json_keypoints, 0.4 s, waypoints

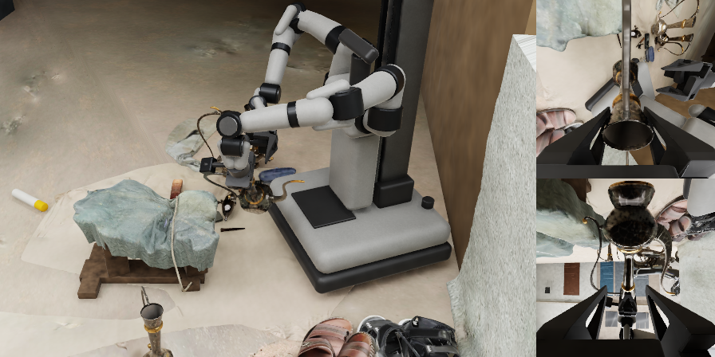R 302 -32 405, 46 74 -50, -85 53 0, 61. L 376 103 436, -35 -52 -78, -38 -68 62, 51. Camera 781 1444 1393, -27 -78 -56, -94 33 0
{"right": {"points": [246.9, -120.5, 465.1, 336.3, -53.6, 405.1, 267.1, -10.6, 405.4]}, "left": {"points": [418.0, 165.0, 530.1, 362.7, 78.7, 458.2, 390.1, 127.4, 414.0]}}

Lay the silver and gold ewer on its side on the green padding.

{"right": {"points": [246.4, -120.2, 465.2, 335.4, -52.9, 405.1, 265.8, -10.2, 405.2]}, "left": {"points": [419.1, 160.5, 537.6, 372.1, 84.8, 455.8, 384.0, 105.2, 435.9]}}
